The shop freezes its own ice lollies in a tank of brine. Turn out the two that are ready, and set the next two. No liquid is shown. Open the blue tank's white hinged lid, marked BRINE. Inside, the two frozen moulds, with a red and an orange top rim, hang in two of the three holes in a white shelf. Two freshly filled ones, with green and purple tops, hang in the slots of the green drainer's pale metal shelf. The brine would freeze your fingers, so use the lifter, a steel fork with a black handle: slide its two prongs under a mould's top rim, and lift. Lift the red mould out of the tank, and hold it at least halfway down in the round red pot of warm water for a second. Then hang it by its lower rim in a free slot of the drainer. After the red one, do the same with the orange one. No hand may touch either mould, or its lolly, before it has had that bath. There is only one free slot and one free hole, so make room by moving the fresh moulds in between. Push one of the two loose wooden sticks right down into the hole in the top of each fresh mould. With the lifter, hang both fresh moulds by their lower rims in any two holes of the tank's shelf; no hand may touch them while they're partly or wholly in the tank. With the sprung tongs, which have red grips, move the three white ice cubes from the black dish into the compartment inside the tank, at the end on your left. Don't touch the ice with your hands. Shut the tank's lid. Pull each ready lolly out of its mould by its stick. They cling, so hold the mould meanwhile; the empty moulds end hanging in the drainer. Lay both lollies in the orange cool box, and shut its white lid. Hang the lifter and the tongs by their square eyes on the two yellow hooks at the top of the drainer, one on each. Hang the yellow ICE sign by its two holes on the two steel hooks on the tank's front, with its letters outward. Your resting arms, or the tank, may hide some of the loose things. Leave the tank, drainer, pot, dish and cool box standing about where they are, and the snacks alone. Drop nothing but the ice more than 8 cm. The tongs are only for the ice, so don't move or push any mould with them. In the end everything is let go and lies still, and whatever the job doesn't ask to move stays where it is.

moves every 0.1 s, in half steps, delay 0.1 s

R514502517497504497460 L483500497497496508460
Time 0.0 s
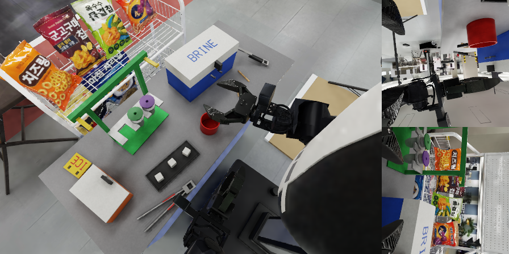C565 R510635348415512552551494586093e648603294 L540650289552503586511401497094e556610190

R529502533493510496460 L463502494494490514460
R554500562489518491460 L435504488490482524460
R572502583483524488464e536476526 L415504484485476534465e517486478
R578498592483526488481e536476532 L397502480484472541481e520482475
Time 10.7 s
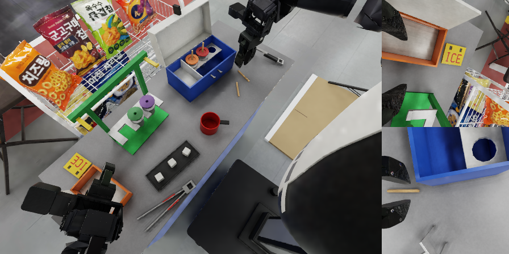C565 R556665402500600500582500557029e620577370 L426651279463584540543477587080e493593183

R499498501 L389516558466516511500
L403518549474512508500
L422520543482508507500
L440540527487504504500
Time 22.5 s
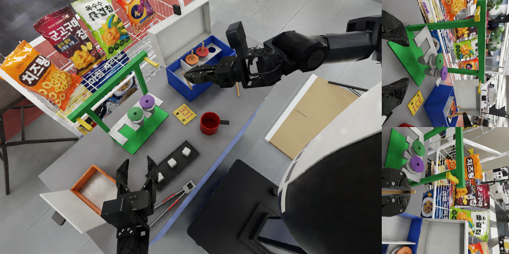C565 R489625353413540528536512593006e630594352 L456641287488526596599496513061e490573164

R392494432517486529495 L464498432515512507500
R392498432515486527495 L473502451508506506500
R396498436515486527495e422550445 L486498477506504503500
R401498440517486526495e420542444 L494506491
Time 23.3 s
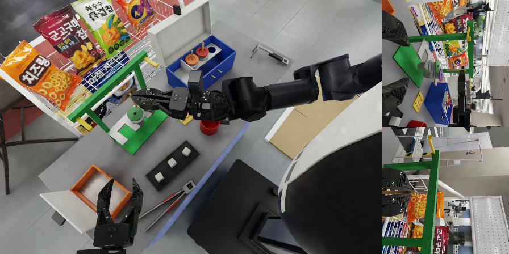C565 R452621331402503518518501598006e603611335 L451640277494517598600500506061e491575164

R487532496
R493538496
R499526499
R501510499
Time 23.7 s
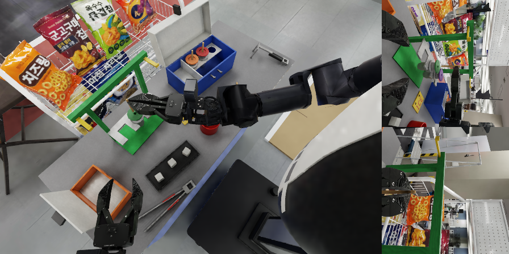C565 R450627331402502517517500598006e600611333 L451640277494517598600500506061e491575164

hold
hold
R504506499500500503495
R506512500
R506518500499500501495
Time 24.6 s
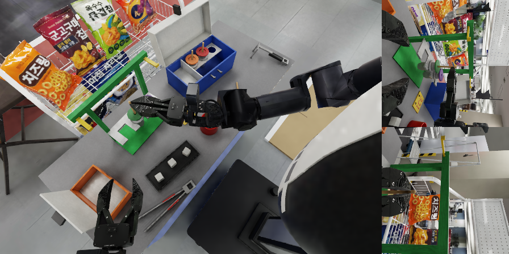C565 R451630331402499517517501598006e599612331 L451640277494517598600500506061e491575164

R500504497e498496510
Re498496510
hold
hold
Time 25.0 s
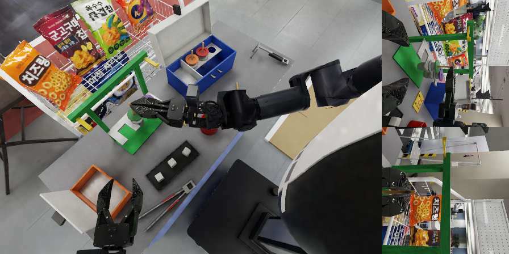C565 R451631331401500517517501599006e599612332 L451640277494517598600500506061e491575164

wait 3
R501512501
R500520503
R499522499
R499512496
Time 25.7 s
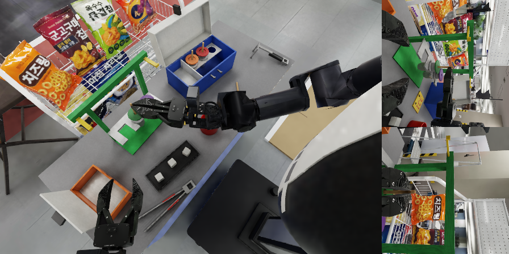C565 R451634331402500517517501598006e598612331 L451640277494517598600500506061e491575164

R499510496500500497495
R499512496e493496507
R499510496
R499514499
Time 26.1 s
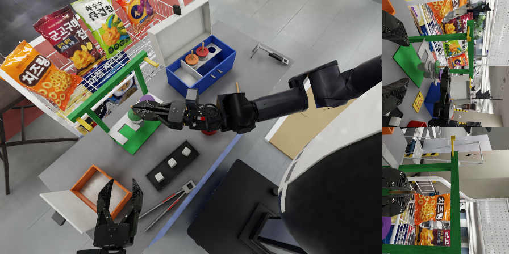C565 R451636331402501517518501598006e597612331 L451640277494517598600500506061e491575164

R499512499
R497508497500500500515
R499506499500498497515
R500506497500498497512
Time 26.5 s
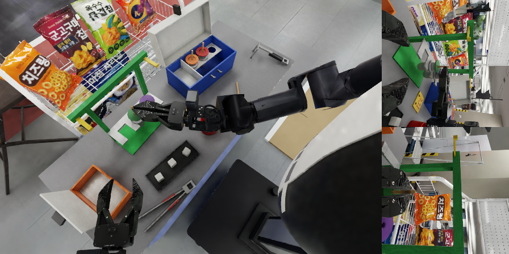C565 R451638331402502517517501598014e597612331 L451640277494517598600500506061e491575164

R500496500500500503505
R499494499
hold
hold
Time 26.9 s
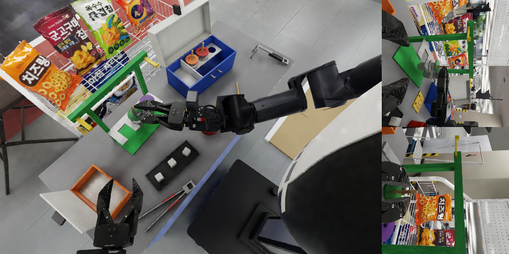C565 R451638331402501517517501598019e597612331 L451640277494517598600500506061e491575164

hold
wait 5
R521496496
R541492494
R551498498504496493515
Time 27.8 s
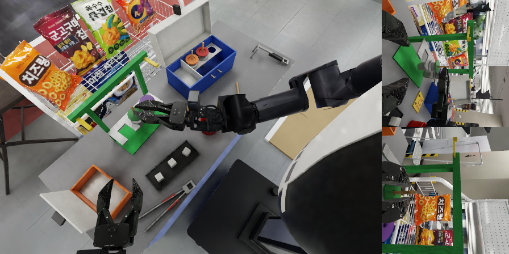C565 R455637330402500517517501598019e601611333 L451640277494517598600500506061e491575164

R548502501509492489515
R556502515516484482511
R563510519522476473500
R572508531529474469500
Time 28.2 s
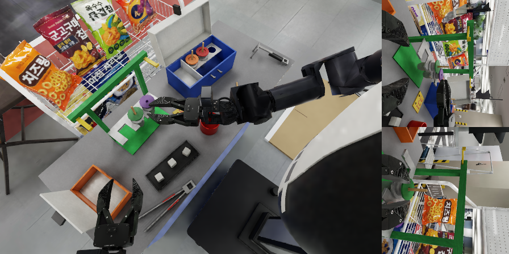C565 R467640333401514507505488599033e612604344 L451640277494517598600500506061e491575164

R574502531532470467500
R577504531530468465500
R576502532532470467500
R577506531532470467500
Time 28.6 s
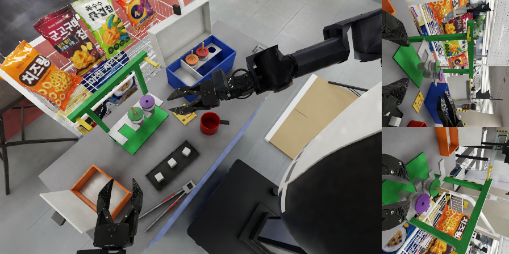C565 R484643339409540491477468592033e623588361 L451640277494517598600500506061e491575164

R577508531532470467500
R577508537533470465500
R579508535533470465500
R577506537532470467500
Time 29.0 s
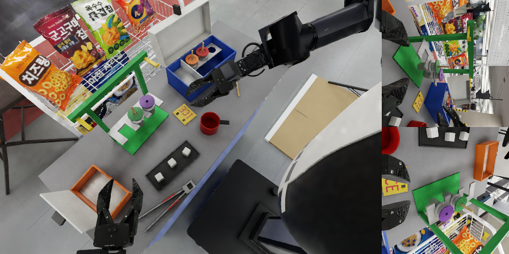C565 R501646346426566484448459574033e628573369 L451640277494517598600500506061e491575164

R577510534530470465500
R576510538533470465500
R576510535533470465500
R579512535530470465500
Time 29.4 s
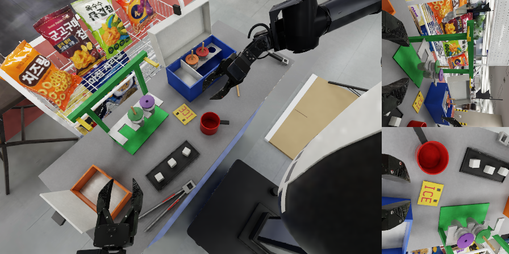C565 R518650354450586488422462549033e630565372 L451640277494517598600500506061e491575164

R580512534530470465500
R580512537530472465500
R579514532530470465500
R577514534530470465500
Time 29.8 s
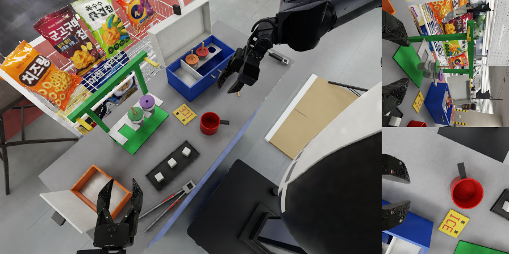C565 R535653362477597501405477522033e630561373 L451640277494517598600500506061e491575164

R579514532529472467500
R565512527523476472500
R552510519519482476500e504508496
R532520516513488485500e500516494
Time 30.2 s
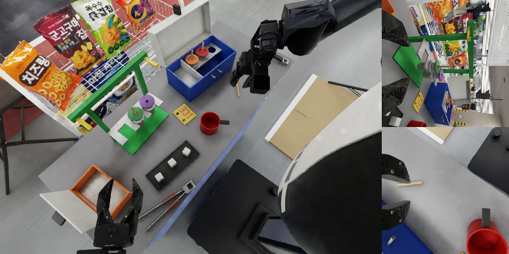C565 R549655368497598518400496502033e629562373 L451640277494517598600500506061e491575164

R520536503506494492500
R513546504
R508550500
R506530500
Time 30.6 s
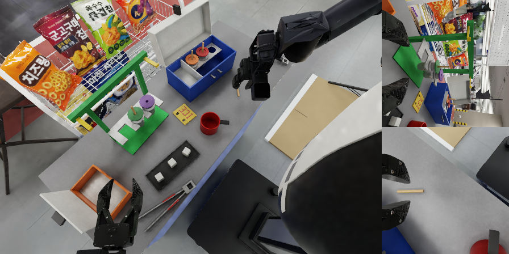C565 R551663369499598520400500499033e628565373 L451640277494517598600500506061e491575164

R504512499
hold
hold
hold
R500516503500498500487
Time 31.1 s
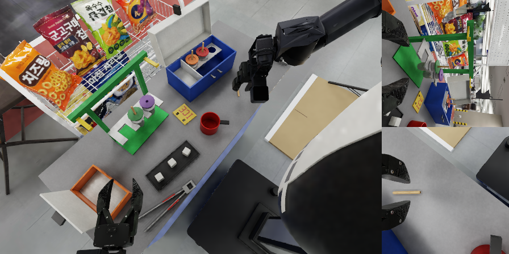C565 R552664369500598520400500499033e628566372 L451640277494517598600500506061e491575164

R500526506500498500487
R503528506500500500490
R501518504500500500495
R501514501
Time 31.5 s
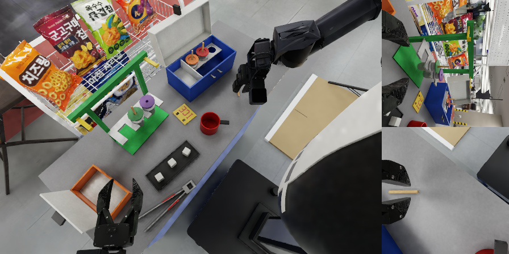C565 R551669370499598520400500498021e627567372 L451640277494517598600500506061e491575164

R500514503
R500516503
R500516503
R501516501
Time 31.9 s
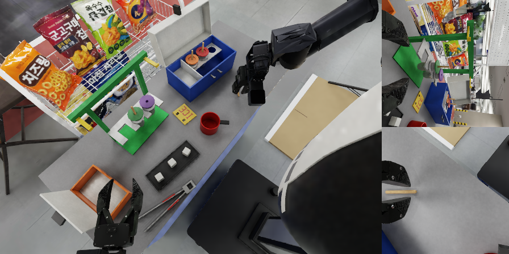C565 R551672370499598520400500498020e626568372 L451640277494517598600500506061e491575164

R503514503500498500500
R501508501500498500480
R500502500501500499480
R499500499500500500487
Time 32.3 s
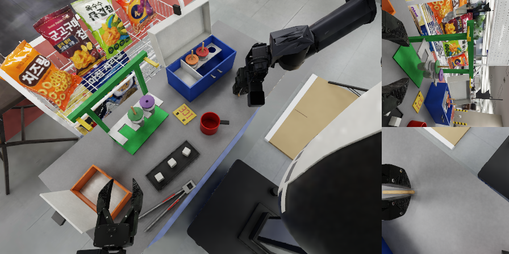C565 R551673371499598521400500497005e626569372 L451640277494517598600500506061e491575164

R501502499499500499495
R501502499499500499495
R503500500500500500495
hold
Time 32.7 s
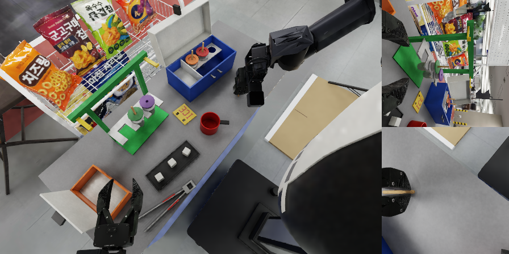C565 R551673371499598521400500497006e626569372 L451640277494517598600500506061e491575164

hold
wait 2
R501478499
R500456500
R487444501499502504495
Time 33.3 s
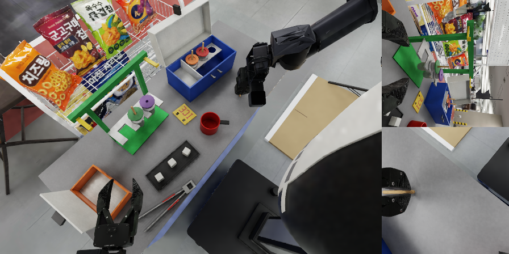C565 R552670370501598520400501498006e627568372 L451640277494517598600500506061e491575164

R480444500497504506495
R466456494491510511495
R451466489486518520495
R434464483481526527495
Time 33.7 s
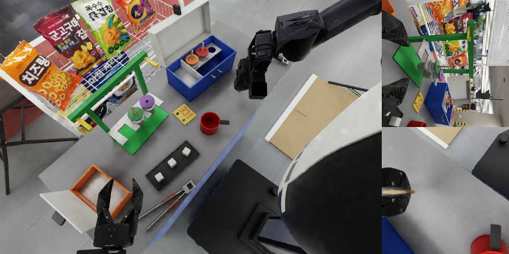C565 R547662368494599513400493506006e628565373 L451640277494517598600500506061e491575164

R423460475477530531495
R418456468474532534495
R417454463473534535495
R419452462473534535495
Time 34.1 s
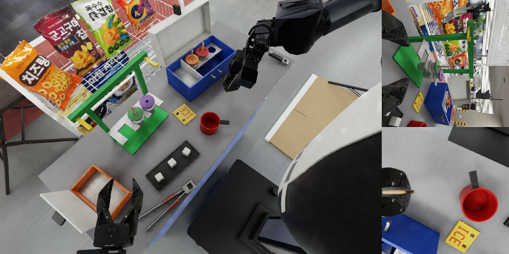C565 R531654361472596498409475533006e629565373 L451640277494517598600500506061e491575164

R420452461473534535495
R420452461473534535495
R420452461473532535495
R419452465473532535495e500546480
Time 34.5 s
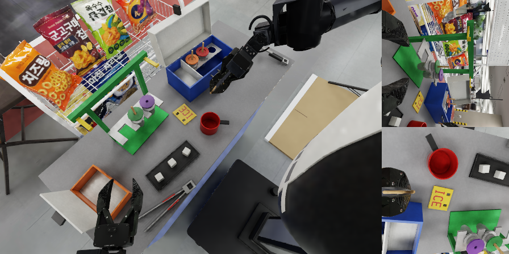C565 R514645353447584489430464561006e629569371 L451640277494517598600500506061e491575164

R420454466473534535495e498558475
R418456468471536533495
R418456470471534533495
R415458479471534533495
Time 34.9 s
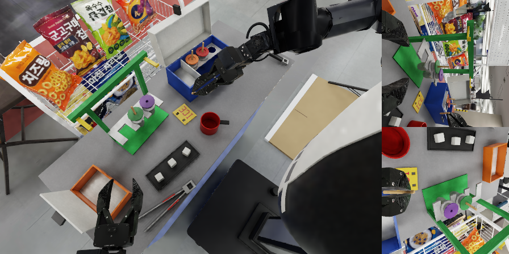C565 R497635346425566490457465583006e627581365 L451640277494517598600500506061e491575164

R415462484470534532495
R412462490470536535495
R414464494470536535495
R417470497470534532495
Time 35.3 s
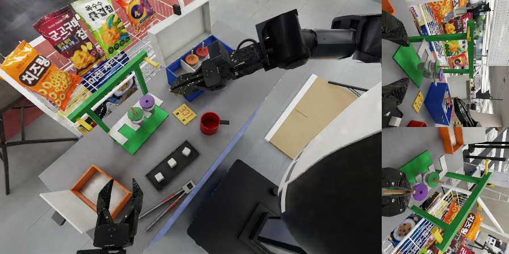C565 R479627343410543499488477597006e621597353 L451640277494517598600500506061e491575164

R415470501470534532495
R429478505476530526495
R442486506480524522495
R460500505487516515495
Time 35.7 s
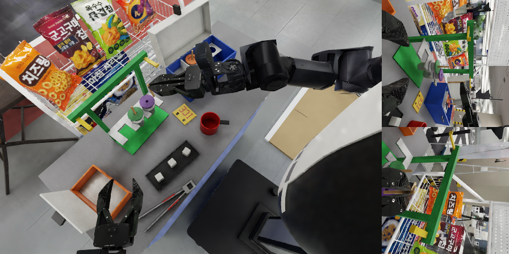C565 R464621343404524513512496599006e613608339 L451640277494517598600500506061e491575164

R473516504491510508495
R487528504494506503495
R494536503
R499526501
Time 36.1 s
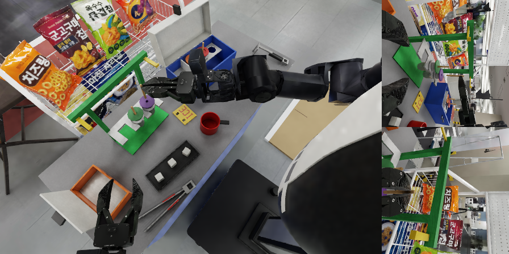C565 R460626343404521517517500599006e610611333 L451640277494517598600500506061e491575164

R500510500
hold
hold
R499496501
R499496501
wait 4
R499504501
R499510501
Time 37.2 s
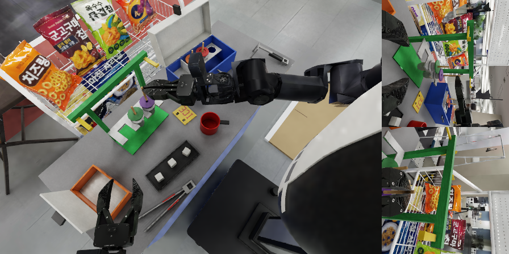C565 R460627343404521517517500599006e610611333 L451640277494517598600500506061e491575164

R501518501
R501520499
R500518497
R500510497
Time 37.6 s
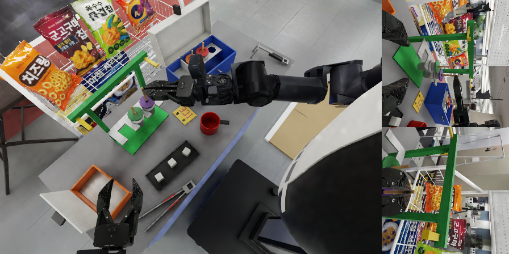C565 R460630344404521517517500598006e610611332 L451640277494517598600500506061e491575164

R500506497
R501504499
R501504499
R501504499
R501504499
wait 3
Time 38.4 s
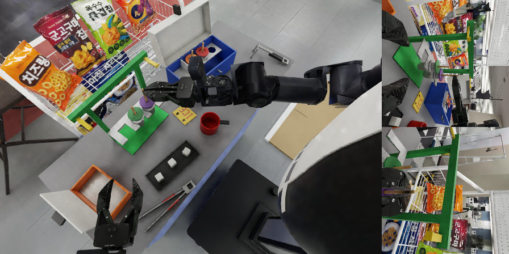C565 R460630344404522517517500599006e610612332 L451640277494517598600500506061e491575164

hold
R500512500
R500520500
R501524499
R499514499
R499512499
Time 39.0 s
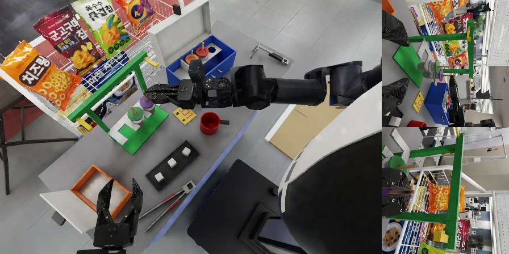C565 R460634344404522517517500599006e610612331 L451640277494517598600500506061e491575164

R499512499
R499514499
R499514499
R499512499
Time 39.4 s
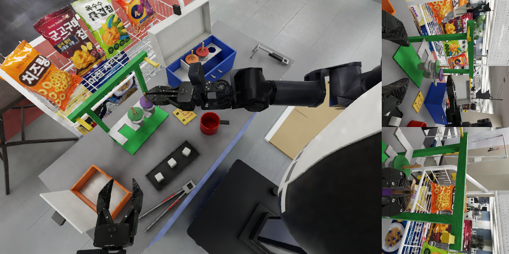C565 R460637344404522517517500599006e610612331 L451640277494517598600500506061e491575164

R499506499501500501515
R500504497500500500515
R500504497499500499512
R499498499499500501505
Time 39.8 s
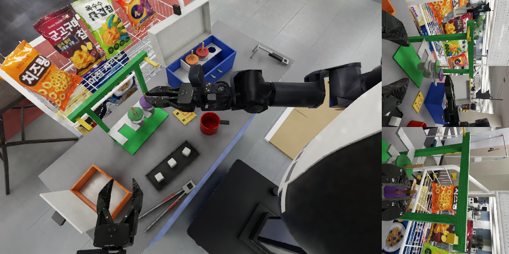C565 R460638344404522517517500599018e610612330 L451640277494517598600500506061e491575164

R499496499
hold
hold
hold
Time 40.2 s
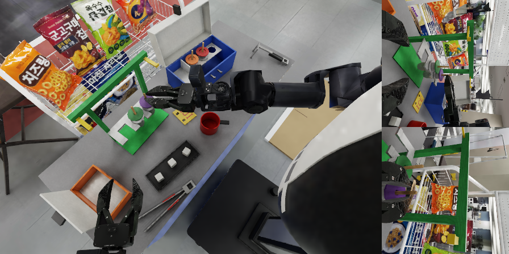C565 R460638343404521517517501599019e611612331 L451640277494517598600500506061e491575164

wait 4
R517492497
R537484495
R547484499504496499540
R545488504509494497540
R551496518517486495532
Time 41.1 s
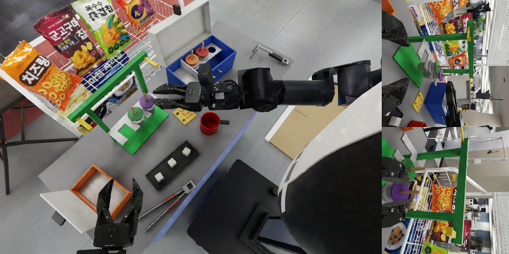C565 R468635343404522515515498599046e618609334 L451640277494517598600500506061e491575164

R556502526524476493514
R571506545534470492505
R580508548538466491500
R587512552540466489500
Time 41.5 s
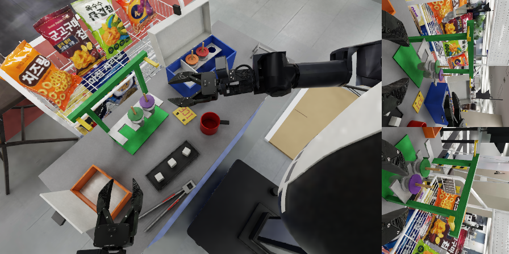C565 R482636350403525499492475597060e630599346 L451640277494517598600500506061e491575164

R585514554540466489500
R587518555541466488500
R587516555541466488500
R587516555540466489500
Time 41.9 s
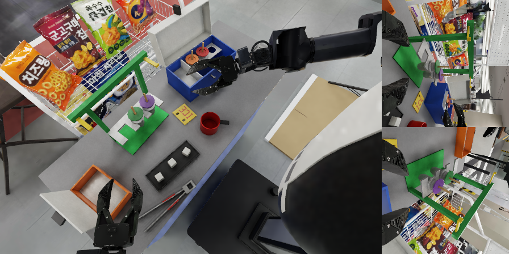C565 R500639360408535482465450579060e638584357 L451640277494517598600500506061e491575164

R587516555540466489500
R587516558540466489500
R582510559540466489500
R584512561540466489500
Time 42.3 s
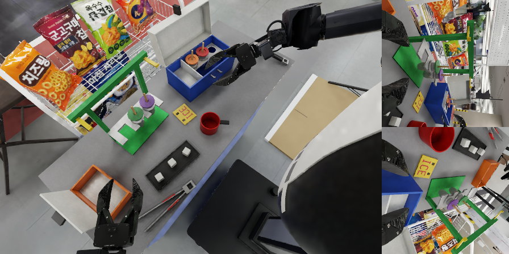C565 R519643369418549471443434549060e641572364 L451640277494517598600500506061e491575164

R584510561540466489500
R584510564540466489500
R582506562541466491500
R581506561541468491500
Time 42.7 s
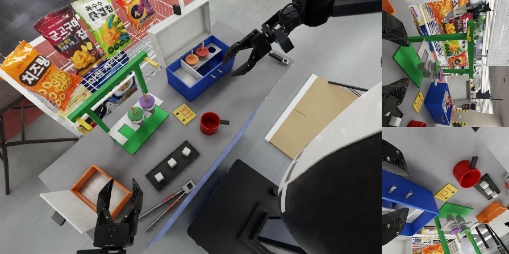C565 R537646380432565467429431511060e641565367 L451640277494517598600500506061e491575164

R580504559538468491500e498480507
R580504559538466491500e498480507
R577502559538466494500
R578502558540466492500
